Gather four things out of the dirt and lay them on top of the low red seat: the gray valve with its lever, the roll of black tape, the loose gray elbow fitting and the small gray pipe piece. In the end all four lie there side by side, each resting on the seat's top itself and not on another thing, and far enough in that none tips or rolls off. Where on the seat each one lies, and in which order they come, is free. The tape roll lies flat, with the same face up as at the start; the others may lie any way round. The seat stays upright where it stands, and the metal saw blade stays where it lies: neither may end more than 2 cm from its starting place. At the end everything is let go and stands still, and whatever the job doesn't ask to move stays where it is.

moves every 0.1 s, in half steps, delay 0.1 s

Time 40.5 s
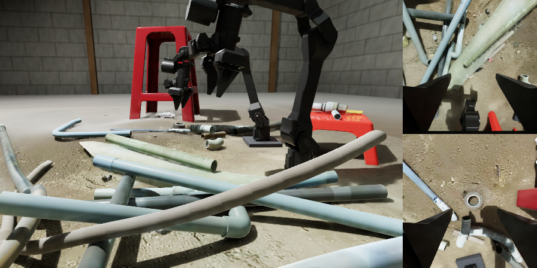C512 R476536546486599503526501596084 L510511409479598496477499597085

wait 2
R500518502
R498534504
R496566504
R496588504500502502500
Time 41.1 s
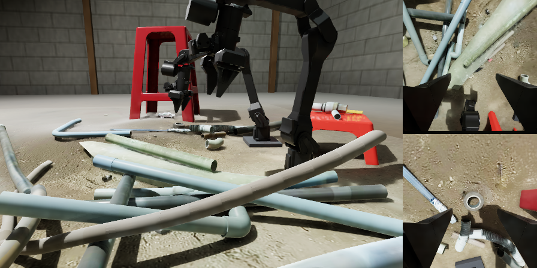C512 R476541546486599503526501596084 L510511409479598496477499597085

R496580502
R496558502
R496538502
R498530500
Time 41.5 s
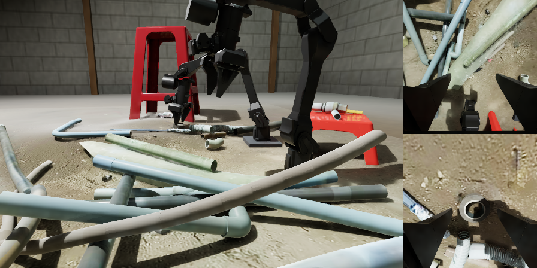C512 R476555547485599503527501596084 L510511409479598496477499597085

R498516500500500500460
R498504500500500500460
R500500500500500500460
R500500500500500500460
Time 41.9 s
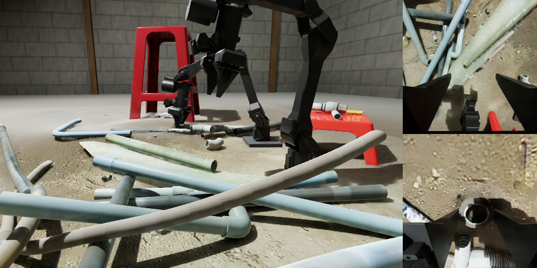C512 R475558547485599503527501596056 L510511409479598496477499597085

R500500500500500500460
R500500500500500500460
R502484500
R500468500
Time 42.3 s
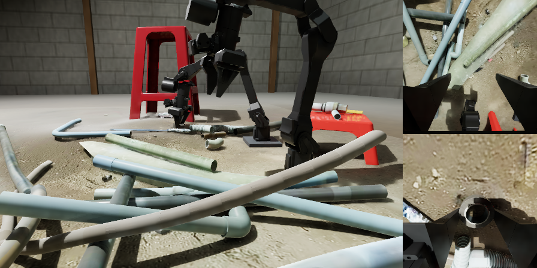C512 R475558547485599503527501596055 L510511409479598496477499597085

R508436499
R514412497
R514424497
R512448497
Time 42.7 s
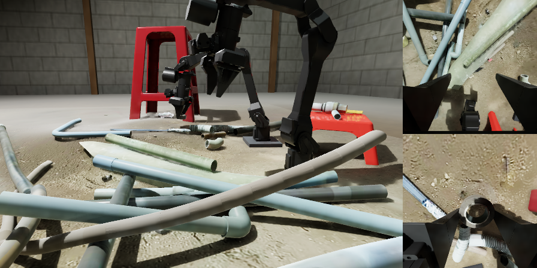C512 R477546546485599503527501596055 L510511409479598496477499597085

R504476498
R502492498
hold
hold
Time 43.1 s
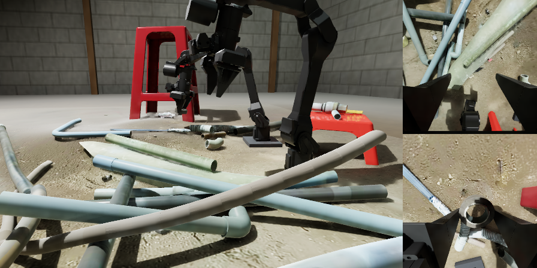C512 R478540546485599503527501596055 L510511409479598496477499597085

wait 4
R504496482500494500490
R507492465500490498490
R521482428500476500490
R535476401500466500490
R549470382500458500490
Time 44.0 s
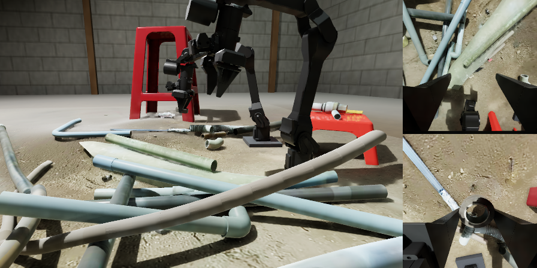C512 R480538539485599502520501598055 L510511409479598496477499597085

R559468381502456498490
R572464388502454500490
R580464395502454500490
R591464406500452500490
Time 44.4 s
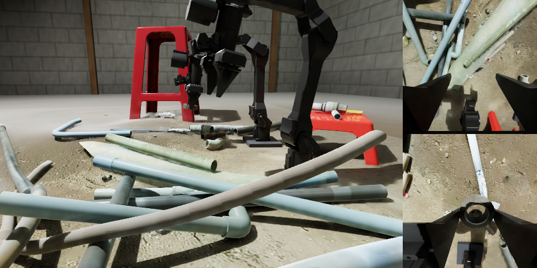C512 R491531515485599498489500599055 L510511409479598496477499597085

R599464411500450500490
R608466419502446498490
R612466422502442500490
R612472422502434500490
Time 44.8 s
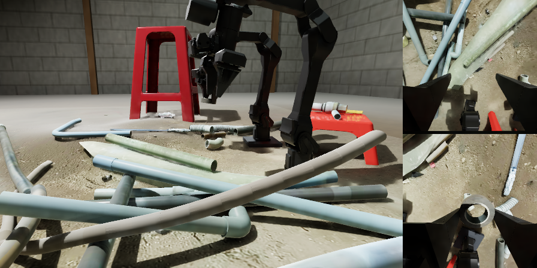C512 R513523495487599493450499587055 L510511409479598496477499597085

R610478422502428500490
R607486425502426502490
R607488431500426502490
R609490446498428504490
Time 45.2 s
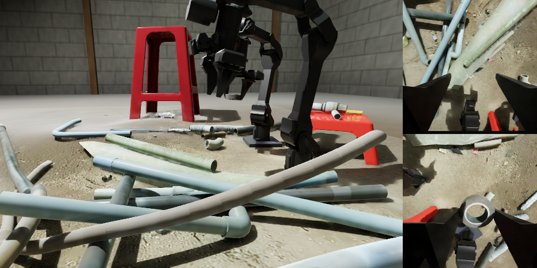C512 R532519481491599489418499558055 L510511409479598496477499597085

R615490454496428504490
R618492465496426504490
R619494471498426502490
R623496469500428502490
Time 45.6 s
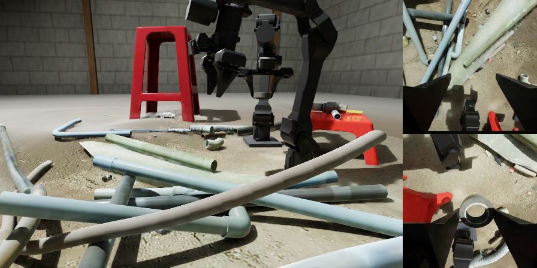C512 R555517470496598483401497510055 L510511409479598496477499597085

R626498463504428502490
R628504457508432503490
R629506455508438503490
R633508468506442503490
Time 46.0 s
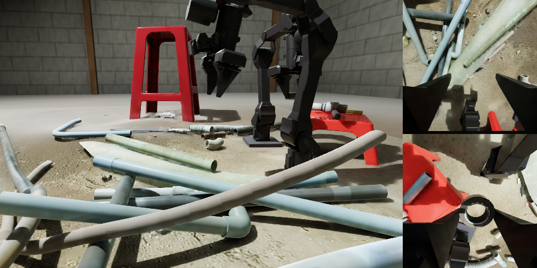C512 R580517463503599485408497460055 L510511409479598496477499597085

R637506478502446502490
R637506494500448502490
R638506507500448500490
R625522517504454504490
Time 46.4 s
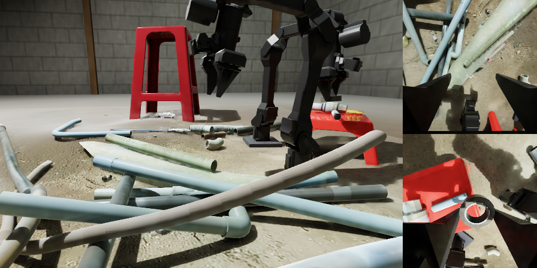C512 R611519458506599490434496425055 L510511409479598496477499597085

R612538526509460509490
R565552518513478511490
R523556508513490513490
R500544500507498509490
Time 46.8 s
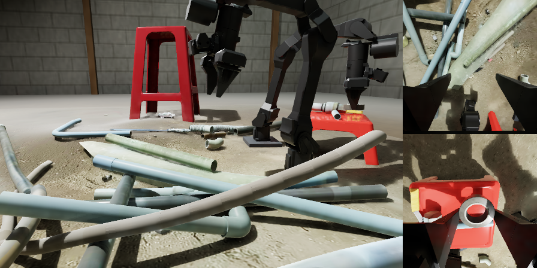C512 R629527462502600498452499412055 L510511409479598496477499597085

R500532500504500504490
R500514500502500502522
R498502500500500500522
R500498498500500500521
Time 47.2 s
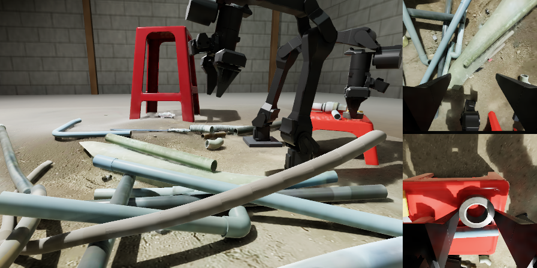C512 R629532462498600501453500412065 L510511409479598496477499597085

hold
hold
hold
hold
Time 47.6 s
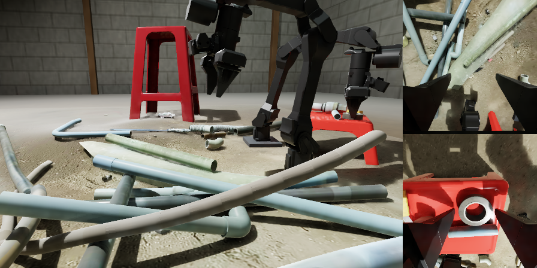C512 R629532462499600501453500412076 L510511409479598496477499597085

R500484500496500496500
R500468500493500493500
R482440494487506487500
R465418487483512484500
R420442479487526491500
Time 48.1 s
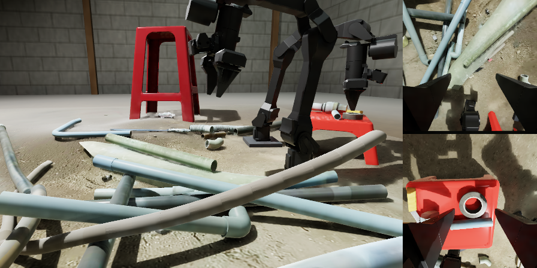C512 R628526461503600496452498412076 L510511409479598496477499597085

R386476476494538499500
R369496484500544504505
R370494494498544504505
R370494512496546502506
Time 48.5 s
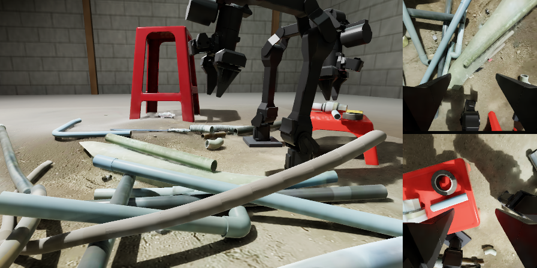C512 R604518457504599489430494429079 L510511409479598496477499597085

R367494522494548501500
R372496535494552503505
R376500543494554503500
R378516543500560504500
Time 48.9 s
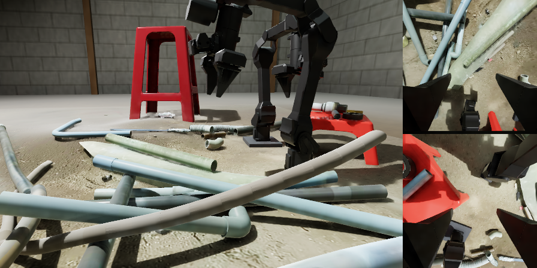C512 R578517463497599485410491457083 L510511409479598496477499597085

R378528539508564505500
R381544531516564503500
R385554526518564502500
R389560530514564501500
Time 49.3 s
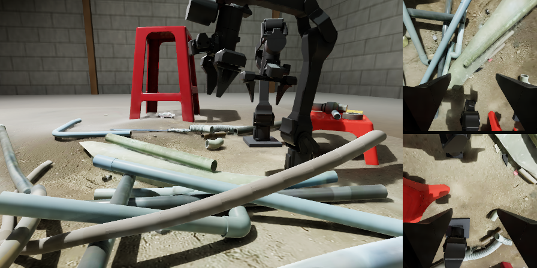C512 R557522470490599492401489493084 L510511409479598496477499597085

R390560538508562501500
R395560551506560503500
R398560559506560503500
R411556568506556501500
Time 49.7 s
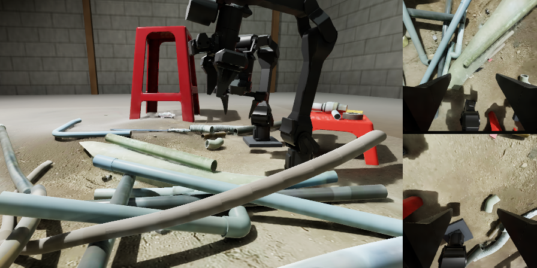C512 R532536480489599506409487540084 L510511409479598496477499597085

R421552571506554501500
R449538556504538500500
R468524537502524500500
R487508515500510500500
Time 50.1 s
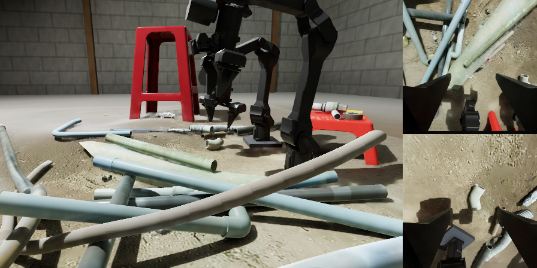C512 R519545492491599512427485566084 L510511409479598496477499597085

R496502504
hold
hold
hold
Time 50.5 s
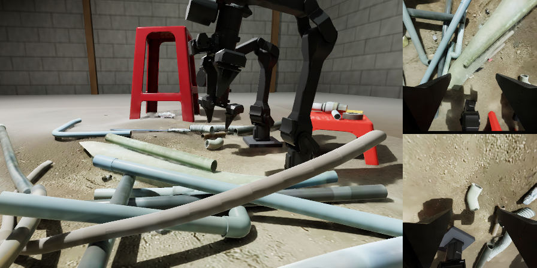C512 R518546493492599513429485568084 L510511409479598496477499597085

R498508500498504500500
R496514500496506500500
R492536501490514497483
R488554503486520497483
R492570503488516497490
